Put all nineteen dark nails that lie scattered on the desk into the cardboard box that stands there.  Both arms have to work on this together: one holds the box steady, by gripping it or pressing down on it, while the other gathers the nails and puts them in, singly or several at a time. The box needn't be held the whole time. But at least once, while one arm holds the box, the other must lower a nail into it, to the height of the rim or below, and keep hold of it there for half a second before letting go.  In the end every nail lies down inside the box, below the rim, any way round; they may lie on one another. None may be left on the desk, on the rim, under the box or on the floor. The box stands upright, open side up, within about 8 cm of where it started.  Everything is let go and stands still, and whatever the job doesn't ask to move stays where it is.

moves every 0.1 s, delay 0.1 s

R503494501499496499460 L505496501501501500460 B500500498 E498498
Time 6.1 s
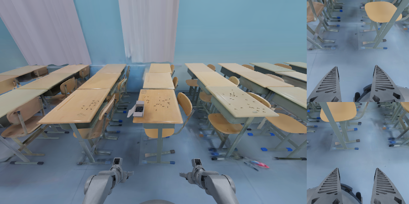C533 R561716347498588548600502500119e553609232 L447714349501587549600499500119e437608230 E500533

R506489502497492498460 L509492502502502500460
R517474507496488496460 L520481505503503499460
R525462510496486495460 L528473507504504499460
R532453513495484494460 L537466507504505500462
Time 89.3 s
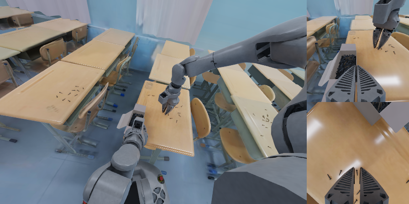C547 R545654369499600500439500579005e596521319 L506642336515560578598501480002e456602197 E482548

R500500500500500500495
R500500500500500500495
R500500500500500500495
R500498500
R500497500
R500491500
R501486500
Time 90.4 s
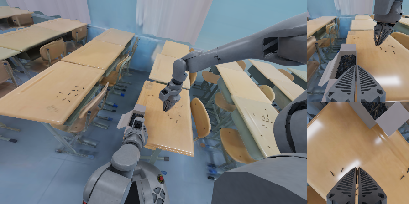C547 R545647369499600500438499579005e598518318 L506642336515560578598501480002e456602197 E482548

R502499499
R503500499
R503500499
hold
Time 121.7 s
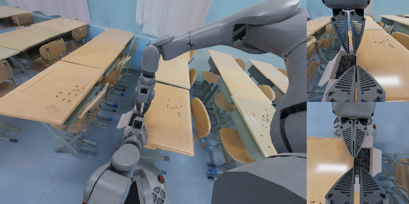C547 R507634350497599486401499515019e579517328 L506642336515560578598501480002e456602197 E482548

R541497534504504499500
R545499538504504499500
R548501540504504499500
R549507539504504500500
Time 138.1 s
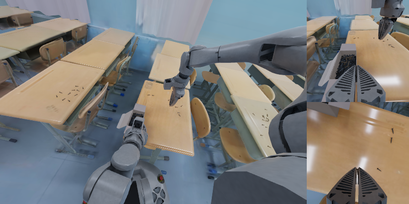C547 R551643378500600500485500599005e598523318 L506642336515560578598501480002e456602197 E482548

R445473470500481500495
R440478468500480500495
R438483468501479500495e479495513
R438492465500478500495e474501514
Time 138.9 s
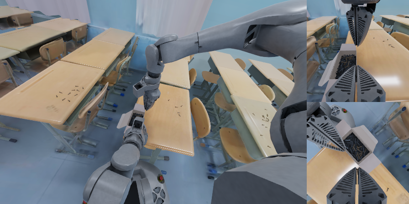C547 R507634354500600500434500576005e581519327 L506642336515560578598501480002e456602197 E482548

R475521483499483500495
R487522490499486501514
R494520493499488501509
R497512496499494500508
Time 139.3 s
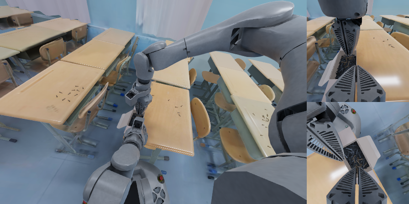C547 R501641351500600500420500561013e575521329 L506642336515560578598501480002e456602197 E482548

R498505496
R499502497e502505500
R499501497e502505500
R499501498
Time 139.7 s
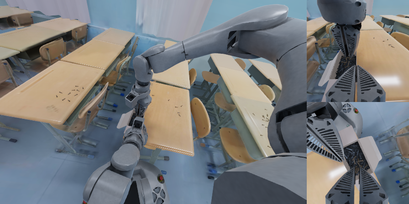C547 R501642350500600500420500559013e575522329 L506642336515560578598501480002e456602197 E482548

R498501498
R498500499
hold
hold
hold
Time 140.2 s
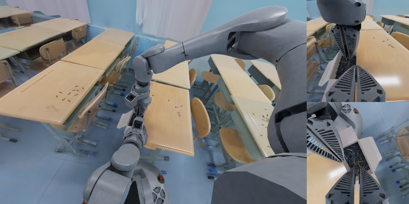C547 R501643350500600500419500559013e575523329 L506642336515560578598501480002e456602197 E482548

hold
R501496500500506500500
R501491500500512500500
R506484502501518500500
R511479504501522500500
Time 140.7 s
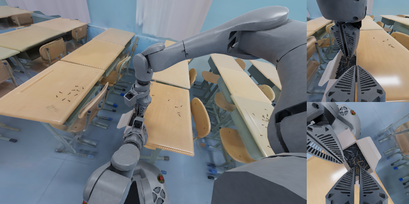C547 R501639349500600499429501571013e576522329 L506642336515560578598501480002e456602197 E482548

R520482508501525500508
R527488511501528500508
R538494513501531500506
R547499513501532499500
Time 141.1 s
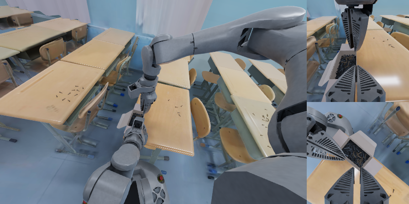C547 R511634352499600500461500592020e583523326 L506642336515560578598501480002e456602197 E482548

R556501513500533499500
R560502514500535499500
R562504515500535499500
R564508514499535499500
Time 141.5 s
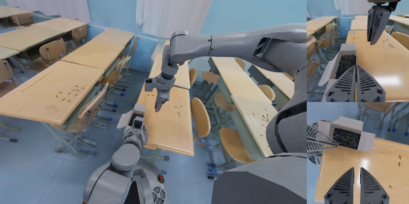C547 R532633358499600501508499600021e595528320 L506642336515560578598501480002e456602197 E482548

R563513512499535499500
R563518511499534499500
R561520511499531499500
R558519514500530499500
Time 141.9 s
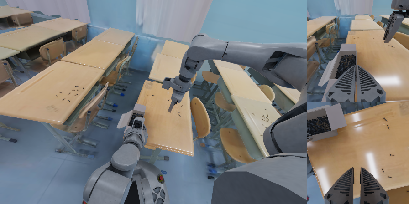C547 R555639363499600500552500585021e604535313 L506642336515560578598501480002e456602197 E482548

R549516511500527499500
R542515507499524499500
R529510505500520499500e505497495
R518507504500517499500e504493497
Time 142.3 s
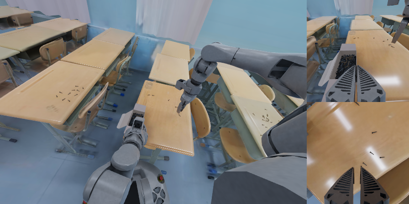C547 R571646364500600498578501563021e608537309 L506642336515560578598501480002e456602197 E482548

R506501511502509500500
R502507508502502500500
R501507502
R501504499
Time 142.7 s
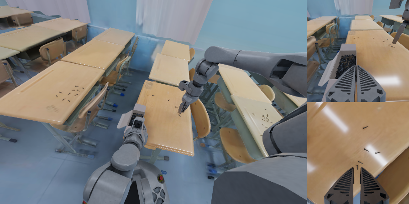C547 R572647367500600500583500556021e608536308 L506642336515560578598501480002e456602197 E482548

hold
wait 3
R500507499
R500511499
R500510499
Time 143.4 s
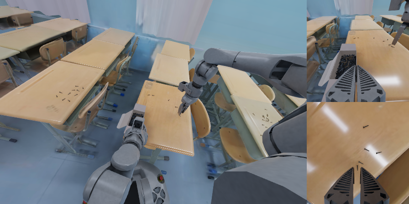C547 R572649367500600500582500557021e608537308 L506642336515560578598501480002e456602197 E482548

R500509499
R500509499e498494502
R500507499e499491503
R495497509
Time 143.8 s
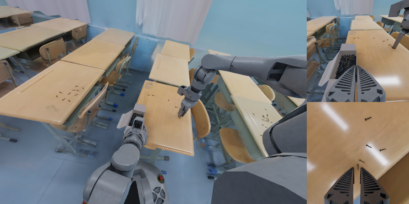C547 R573653365501600499582500557021e608537308 L506642336515560578598501480002e456602197 E482548

R496500506
R499503502
R500503501
R500502500
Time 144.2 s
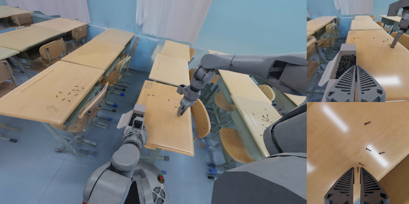C547 R572654367500600500582500557021e608536309 L506642336515560578598501480002e456602197 E482548

Re499491503
R501501500500501500496e499491503
R500500500500500500500
R500500500
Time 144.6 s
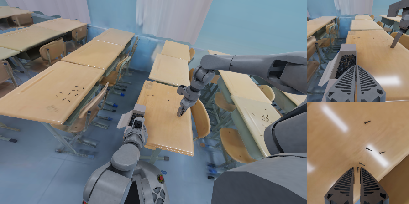C547 R572654366500600500582500557017e608535309 L506642337515560578598501480002e456602197 E482548

R499496502
R499496502
R500497502
R500498501
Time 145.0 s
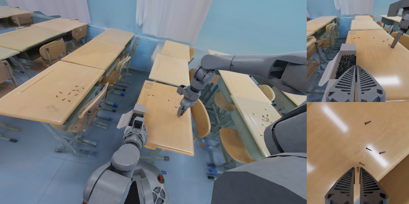C547 R572654366500600501582499557017e608535309 L506642336515560578598501480002e456602197 E482548

hold
R500498501499501500504
R500499502
R499499502
hold
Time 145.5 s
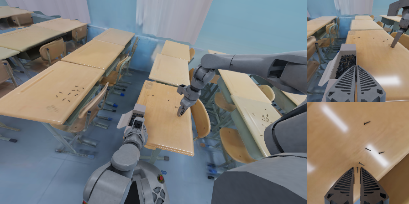C547 R572653367500600500583500556020e608535309 L506642336515560578598501480002e456602197 E482548

Re498494503
Re498494503
R497498506
hold
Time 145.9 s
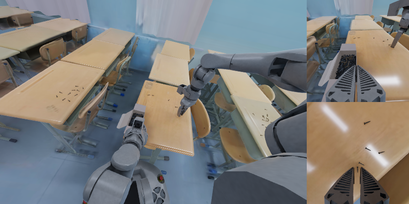C547 R572652368500600501583500556020e607533310 L506642336515560578598501480002e456602197 E482548

R501503497
R501502498
hold
hold
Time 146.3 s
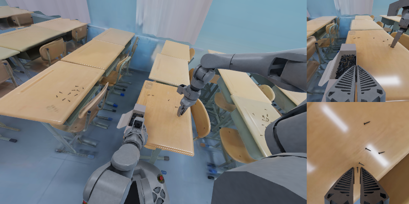C547 R572653367500600500583500556020e607533310 L506642336515560578598501480002e456602197 E482548

hold
hold
R499502500
R499502500
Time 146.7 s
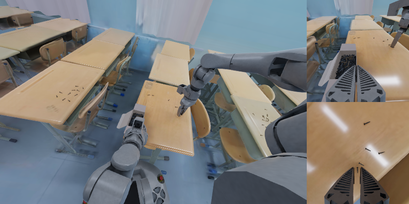C547 R572653367500600500583500556020e607533310 L506642336515560578598501480002e456602197 E482548

R501503499
R502503499
R502503499
R502502499e499493502
R502502499e499493502
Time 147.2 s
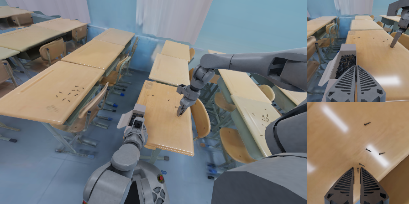C547 R572654367500600500583500556020e607533310 L506642336515560578598501480002e456602197 E482548

R499499502
R500500501500500500480
R500500501500500500480
R501498500500500500494
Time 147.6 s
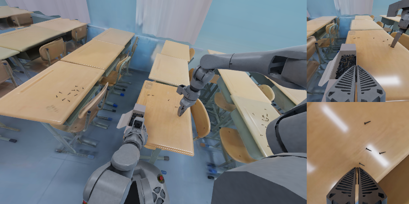C547 R572654367500600500583500556005e607532310 L506642337515560578598501481002e456602197 E482548

R501497500500500500495
R501492500500500500495
R501487500500500500495e500488501
R500484500e500486501
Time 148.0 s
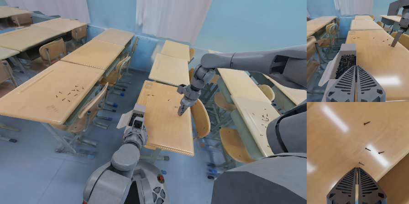C547 R573652366500600499583500556005e607530310 L506642337515560578598501481002e456602197 E482548

R496480506
R497487503
R500496499
hold
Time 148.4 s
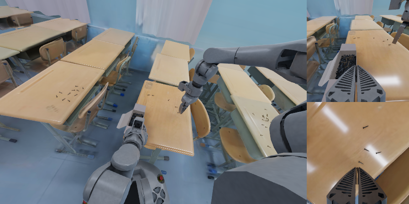C547 R572647367500600501583500556005e608527310 L506642337515560578598501480002e456602197 E482548

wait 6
R494498498499498500495
R488496496498495500495
R472490492498493501495
R460485490499492501495
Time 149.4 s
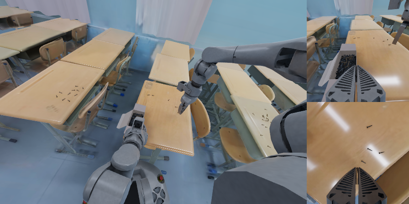C547 R567645365499600498580502560005e605525312 L506642337515560578598501480002e456602197 E482548

R447479486498490501495
R440477484498489501495e475479520
R436478483498488502495
R435480485498487502495
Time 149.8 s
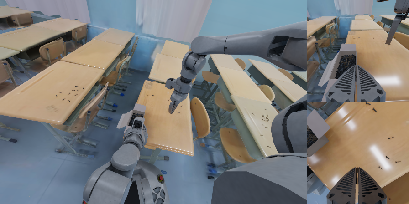C547 R545637357498600494571506570005e597520319 L506642337515560578598501480002e456602197 E482548

R433488483498487502495
R433496481498487501495
R433501480497487501495
R432502479497487501495
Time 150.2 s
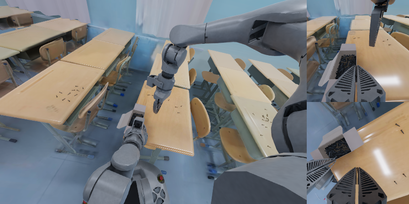C547 R518633350497599490558510581005e581516326 L506642337515560578598501480002e456602197 E482548

R441505480497488501495e448499513
R450507482497488501495e453500508
R464514490498490501495
R472521492498491502495
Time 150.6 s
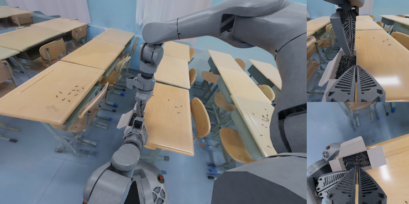C547 R499635344497599486544514589005e564517331 L506642337515560578598501480002e456602197 E482548

R485522494498492501514
R492520495498494501509e487507501
R495512497498497501508e493500500
R495503501
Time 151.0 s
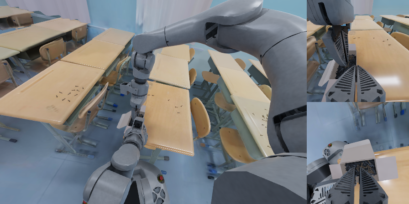C547 R496643342498598482537518591013e558521332 L506642337515560578598501480002e456602197 E482548

R496499503
R498500503
R498501503
R498501502
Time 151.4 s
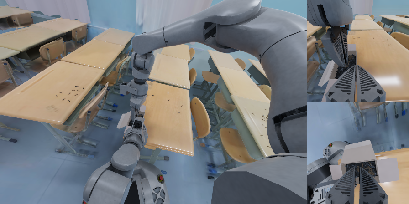C547 R495642342497598482536518591013e557520332 L506642337515560578598501480002e456602197 E482548

hold
hold
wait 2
R501494501501498500500
R501487502502496500500
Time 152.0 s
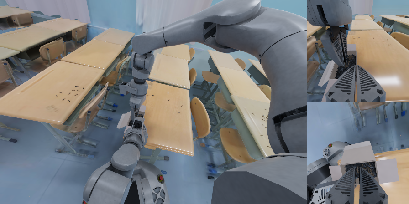C547 R495642342497598483535517592013e558519332 L506642337515560578598501480002e456602197 E482548

R508480505503495501500
R515476507503494501500
R528482512502493500509e522476496
R537489515502492500509e528480494
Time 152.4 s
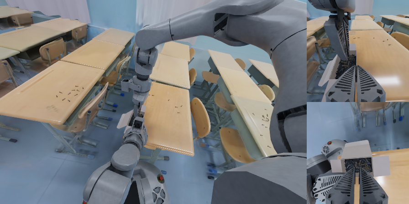C547 R502636345499599486527514595016e565514330 L506642337515560578598501480002e456602197 E482548

R547493521504491501505
R557496524503492501500
R561497525503492502500
R560497525503492502500
